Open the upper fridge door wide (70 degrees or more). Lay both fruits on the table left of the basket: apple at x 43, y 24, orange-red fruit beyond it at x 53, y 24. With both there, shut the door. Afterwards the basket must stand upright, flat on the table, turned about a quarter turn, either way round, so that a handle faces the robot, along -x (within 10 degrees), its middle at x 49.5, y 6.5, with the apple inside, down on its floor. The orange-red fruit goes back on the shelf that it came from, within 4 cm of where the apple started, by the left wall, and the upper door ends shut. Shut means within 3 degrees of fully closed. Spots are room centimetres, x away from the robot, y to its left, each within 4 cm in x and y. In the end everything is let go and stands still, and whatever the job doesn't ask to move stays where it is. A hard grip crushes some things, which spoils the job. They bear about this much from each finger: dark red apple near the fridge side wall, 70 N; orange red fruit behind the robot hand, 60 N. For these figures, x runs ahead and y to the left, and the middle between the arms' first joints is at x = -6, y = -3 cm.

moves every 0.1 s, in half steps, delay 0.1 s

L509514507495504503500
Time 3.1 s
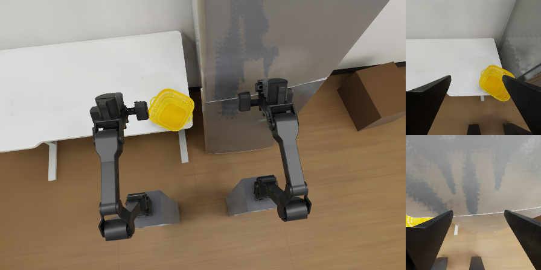C571 R549712366489564576599500514087 L426715353491564576599500512086

L534550526483518508500
L571600544469534516500
L603644547458550526500
L627672535452560532500
L638688511449568536500
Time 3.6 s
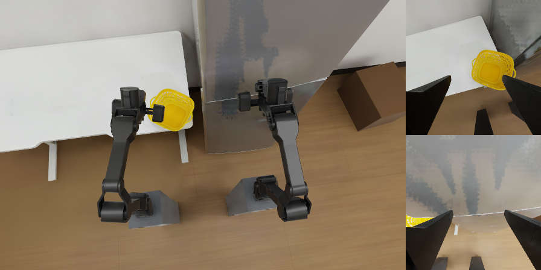C571 R549712366489564576599500514087 L442737360500580560598512484086

L635684483451568536500
L613664465457564534500
L586628459470552527500
L548578470483532516500
L518530486492512506500
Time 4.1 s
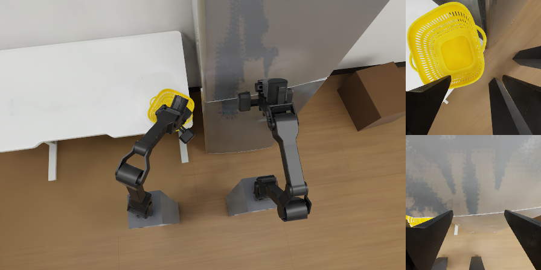C571 R549712366489564576599500514087 L470776353500596527570520431086

L503504497
hold
hold
hold
L501510504502500501492
L502520509500500500492
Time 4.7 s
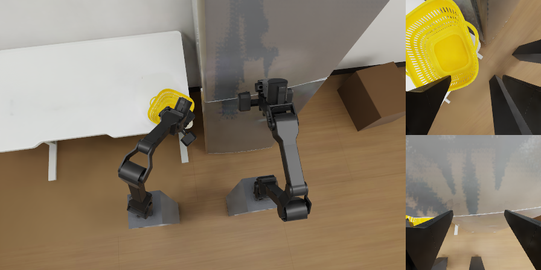C571 R549712366489564576599500514087 L471778352499597525567519429083

L502522509500500500485
L502520507500500500485
L502518507500500500485
L503516505500500500486
L501512504500500500485
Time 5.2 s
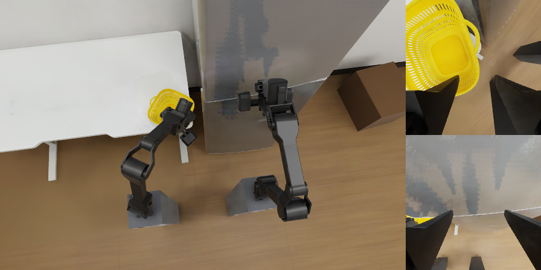C571 R549712366489564576599500514087 L471783354499597526567520429049

L501512504
L503512505
L501512502
L501508504
L501508504
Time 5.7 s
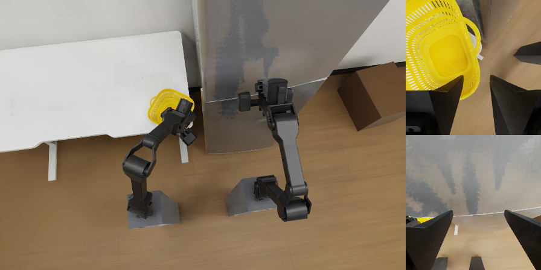C571 R549712366489564576599500514087 L471786355499597526568520429044

L501510502
L501508502
L503508503
L501510502
L501510504
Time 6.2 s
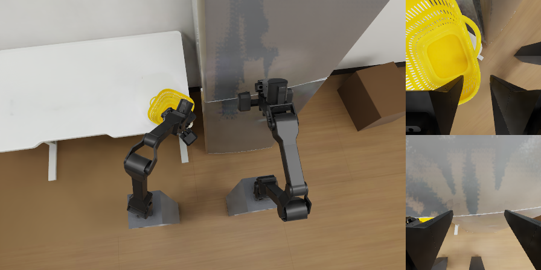C571 R549712366489564576599500514087 L472788355499597525568520429044

L501508504
L503508503
L501508502
L501506502
L499502502500500500492
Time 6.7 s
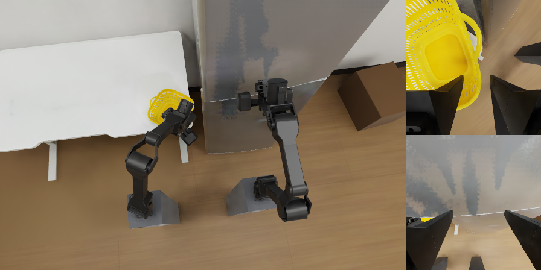C571 R549712366489564576599500514087 L472791356499597526568520429044

L502500501500500500492
L501500502500500500485
L502500501500500500485
L500500500500500500485
L500500500500500500491
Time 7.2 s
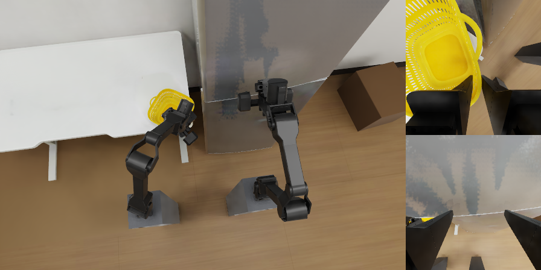C571 R549712366489564576599500514087 L472791356499597525568520429015

L500502500500500500489
L500500500500500500494
L501500498500500500495
L501502498500500500495
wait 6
L487480511500514500494
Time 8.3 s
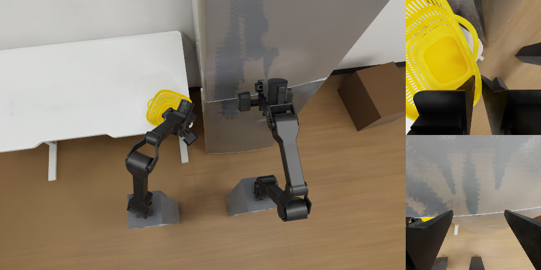C571 R549712366489564576599500514087 L472791357498597526567520429006

L472464519500530500494
L471470523500534500494
L477484523502528501495
L480494519500526500495
L486496515500518500495
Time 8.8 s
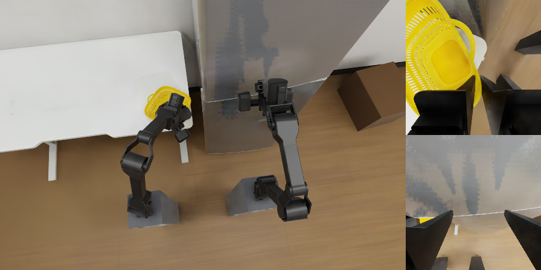C571 R549712366489564576599500514087 L467786361505597525551519416005

L486498515500518500495
L483500516500520500495
L478498521500524500495
L485496517500520500495
L485496517502518501495
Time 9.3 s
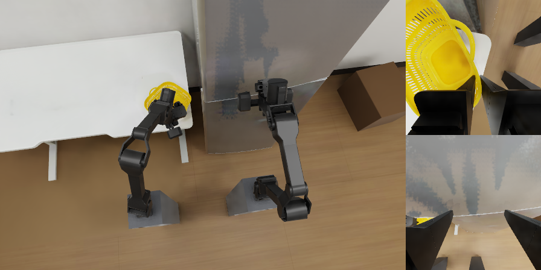C571 R549712366489564576599500514087 L462786365510597523535518408005

L482500520502520501495
L479498523500522500495
L482498522500520500495
L485498519500520500495
L483500522500520500495
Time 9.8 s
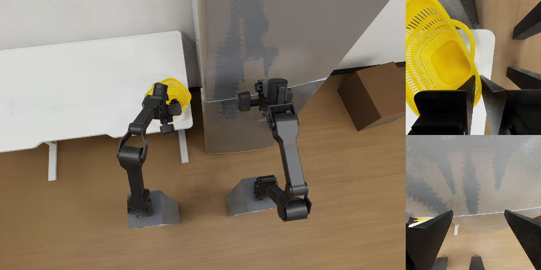C571 R549712366489564576599500514087 L458786369515597521519518403005

L481500524500522500495
L482500522500522500495
L482500522500520500495
L486502521500516500495
L486500519502514501495
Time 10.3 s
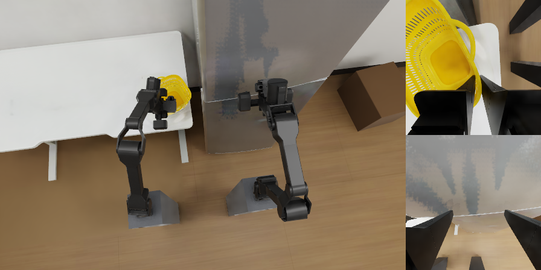C571 R549712366489564576599500514087 L453786375520597517502517402005

L487502517500514500495
L487502515500514500495
L490500514500512500495
L492504512500510500495
L495506511500508500495
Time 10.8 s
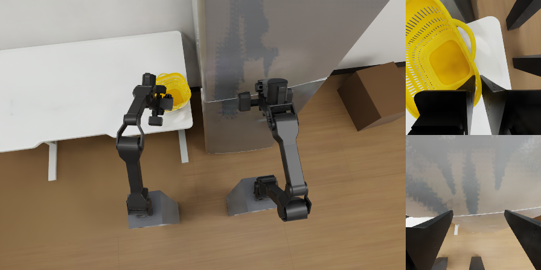C571 R549712366489564576599500514087 L451787378522596515491517402005

L493506509500506500495
L493506509500506500495
L496504507
L496506505500506500495
L496506507
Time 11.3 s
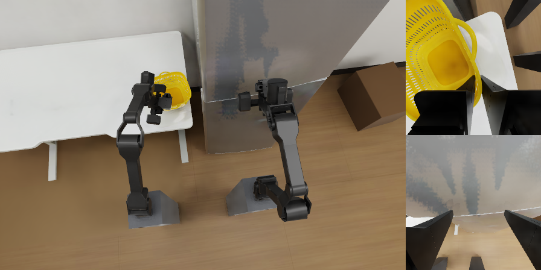C571 R549712366489564576599500514087 L449788380523596514486518403005

L496506507500506500495
L496506505
L495506505500506500495
L496508505
L496508507500504500495
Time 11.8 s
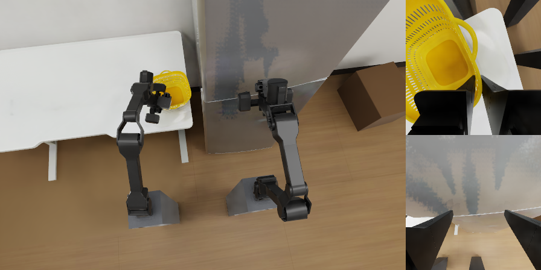C571 R549712366489564576599500514087 L448790382524596513482518403005

L496506505500506500495
L496506505498506499495
L497506503
hold
L501504498
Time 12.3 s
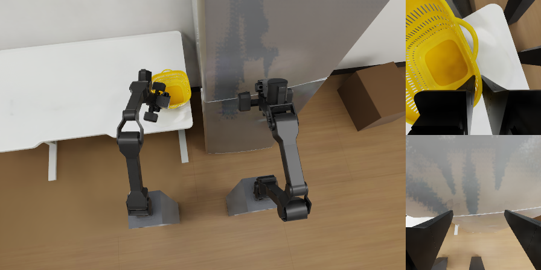C571 R549712366489564576599500514087 L447790384525596513478518404005

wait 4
L502494499500508500495
L501486496500514500495
L501496498500514500495
L500510500500512500495
L499508502502506501531
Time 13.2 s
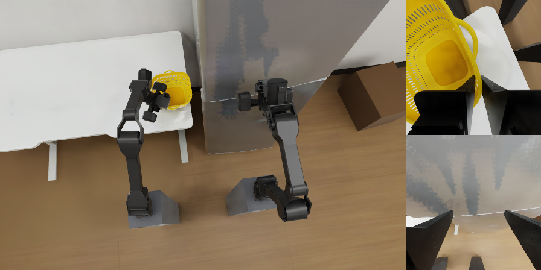C571 R549712366489564576599500514087 L448790383526596510471518406005

L500504500500502500531
L500500500500500500525
L499494504
L499496502
hold
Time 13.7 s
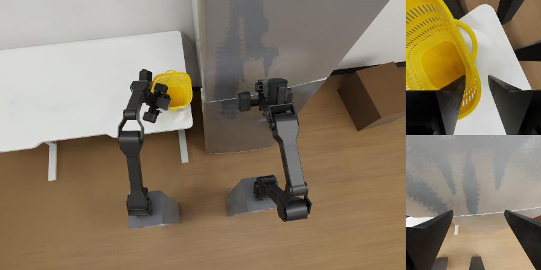C571 R549712366489564576599500514087 L448792383527596508469517407036

hold
hold
L487452494
L475406487
L489410487509486496500
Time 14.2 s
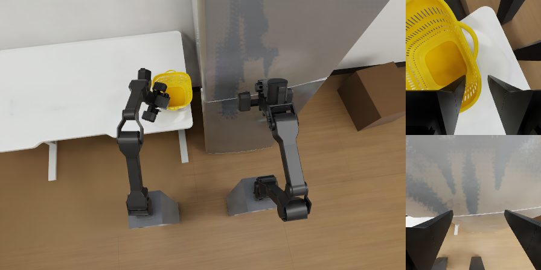C571 R549712366489564576599500514087 L446786382526596509469517406036

L512444487515474492500
L523462492520466487464
L521458491520466487464
L522458489519466484479
L525458490519468483500
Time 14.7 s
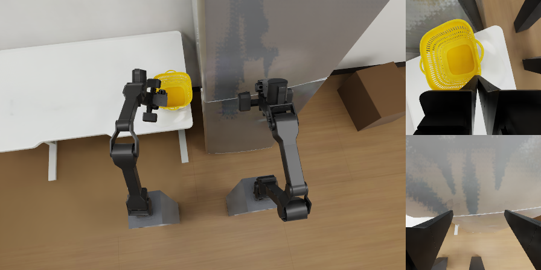C571 R549712366489564576599500514087 L448772380529592527490530405000

L525458490518468478500
L527458491519470476500
L529456491517472476500
L529458491518474474500
L529456491518476472500
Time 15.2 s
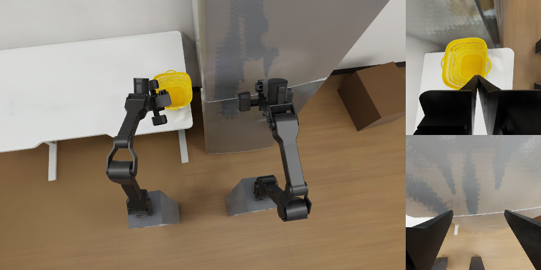C571 R549712366489564576599500514087 L456761378533580551525545414000

L529456493517478469500
L531456492515480467500
L533456493513482466500
L533456493514484464500
L535456493514486464500
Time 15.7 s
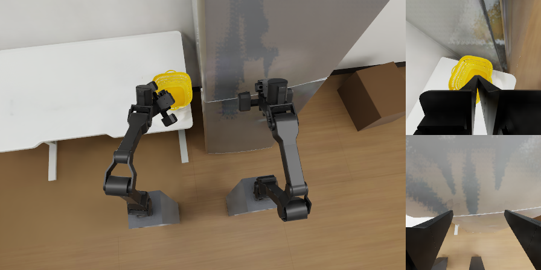C571 R549712366489564576599500514087 L464750376540562568553545428000

L537458494513488462500
L535456493513490462500
L537456494511494461500
L537458494511496461500
L539458494509498459500
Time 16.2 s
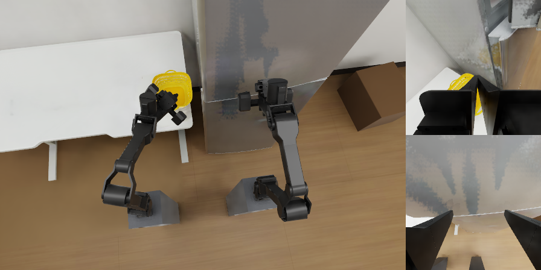C571 R549712366489564576599500514087 L473739376549540578572531438000

L537458496509498459500
L537458496507502458500
L538458496507504460500
L540458497507506460500
L538462496505508460500
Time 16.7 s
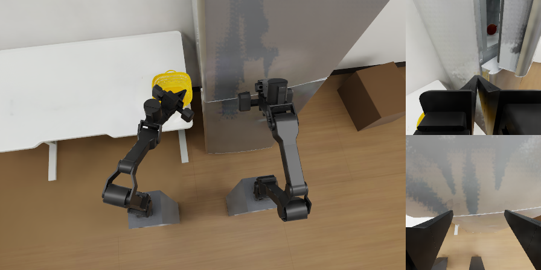C571 R549712366489564576599500514087 L483728375558515580580509440000

L524476496503506476500
L509492498500502492500
hold
hold
hold
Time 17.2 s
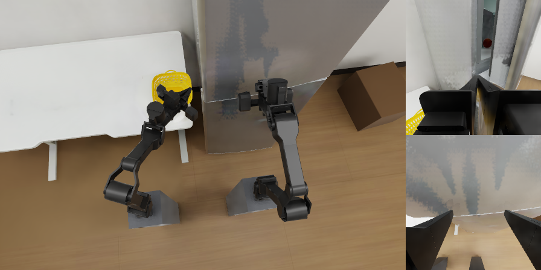C571 R549712366489564576599500514087 L487724375562505578579498438000

R500488494502500501500
R500456477510498503500
R502412449522496504500
R501374415531494507500
R502352378539494509500
R505346340545492508500
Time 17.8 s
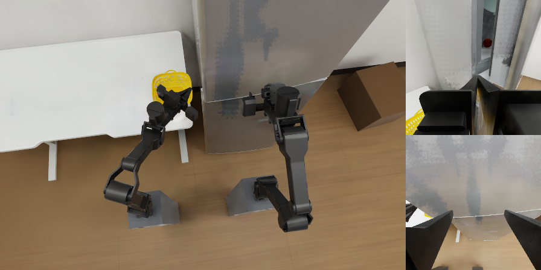C571 R549693354485550585599502517087 L487724375562505578579498438000

R508358305549490509500
R512380277554490509500
R515412259554490509500
R514448253552490506500
R514484267548490505500
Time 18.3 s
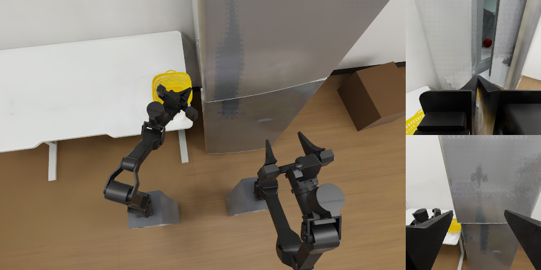C571 R552661299474504596597500526087 L487724375562505578579498438000

R512512292543492503500
R509526326536492504500
R508532374527494501500
R506522427516498500500
R502510471
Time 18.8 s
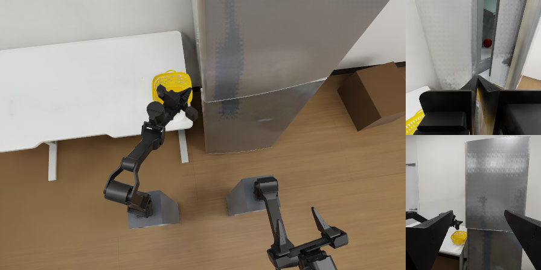C571 R555664256469473591595494531087 L487724375562505578579498438000

R500502494
hold
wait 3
L509498507
L519498514502504501500
L524500517
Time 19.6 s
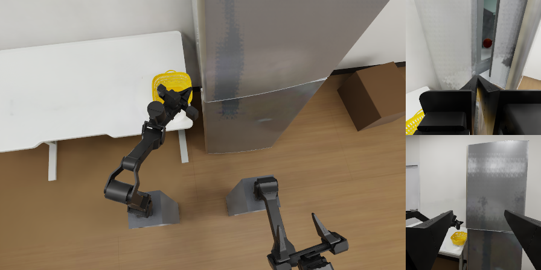C571 R555666252469471590595493531087 L488724375562505578578498438000

L527500516500504500500
L527498516500504500500
L525498515500504500500
L514500510
L514500510500504500500
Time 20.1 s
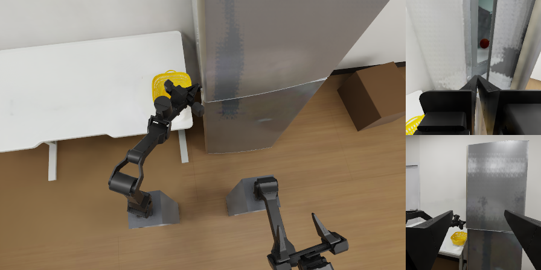C571 R555666252469471590595493531087 L494724379565505576576498435000

L521498514
L525500515500504500500
L527498516500506500500
L525500515
L527500516498504499500
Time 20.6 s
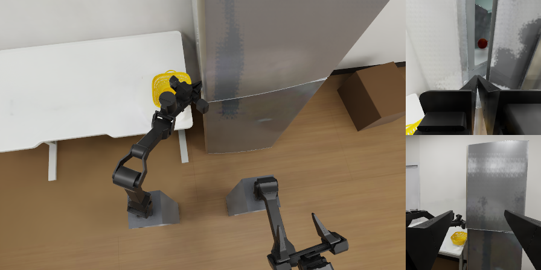C571 R555666252469471590595493531087 L499724383567505574574498433000

L516500509
L508500494499502502500
L506500479500504500500
L508498471
L510500472500504500500
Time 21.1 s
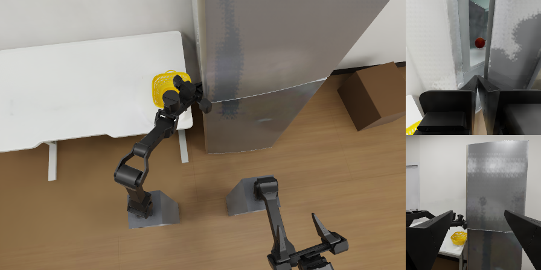C571 R555666252469471590595493531087 L503724382569505572572498431000

L512498470500506500500
L512498470500506500500
L513498468500506500500
L513498468
L512500470500506500500
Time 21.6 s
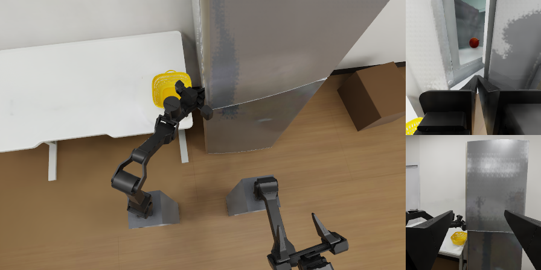C571 R555666252469471590595493531087 L505724375571505570570498429000

L514498471500508500500
L512498470500506500500
L512498470500506500500
L513498468500506500500
L512498470500506500500
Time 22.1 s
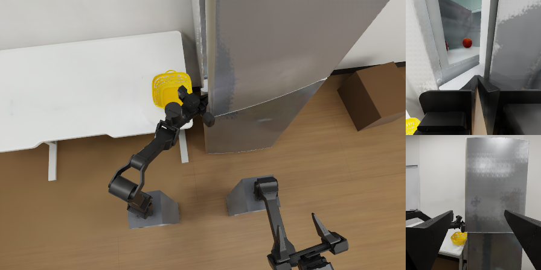C571 R555666252469471590595493531087 L508723368574505567567498426000

L512498472
L510498472500506500500
L512498472
L514498473500504500500
L514500471500504500500
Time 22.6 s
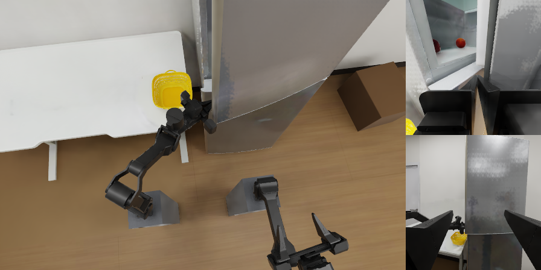C571 R555666252469471590595493531087 L511722360578506563563498422000

L512500472
L512498470500504500500
L512498472500504500500
L514500473
L513502475500504500500
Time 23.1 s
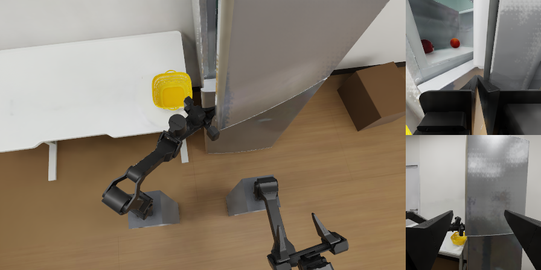C571 R555666252469471590595493531087 L514722353579506560561498421000

L513498475
L513498475
L514500471
L514500471500502500500
L514498473
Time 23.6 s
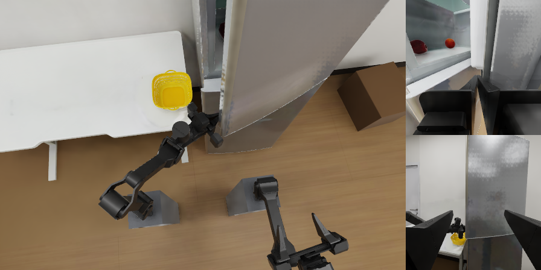C571 R555666252469471590595493531087 L518722347580505559559499420000

L515500475
L516500473
L513498475500502500500
L514500473
L516500473500504500500
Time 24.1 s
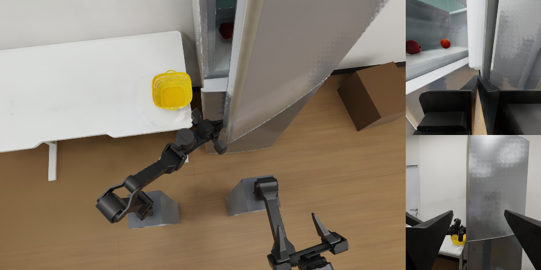C571 R555666252469471590595493531087 L521721340581506558558499419000

L518498474501504498500
L517500476500504500500
L516500473
L516500473500504500500
L515498475
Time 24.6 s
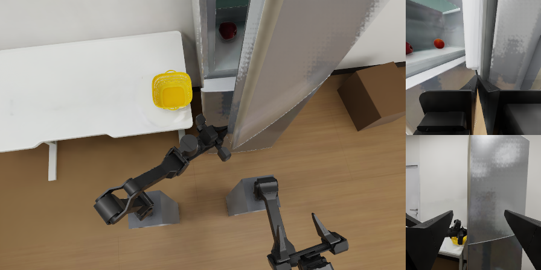C571 R555666252469471590595493531087 L526721333583505556556499417000

L517498476500504500500
L517500476
L519498476500504500500
L519498476500506500500
L519500476
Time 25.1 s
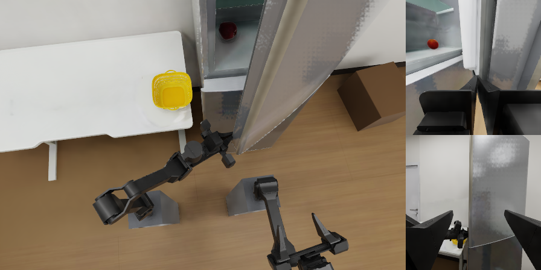C571 R555666252469471590595493531087 L530721327584506553553500415000

L519498476500504500500
L520500474500506500500
L518498478
L518498478500504500500
L521498477500506500500
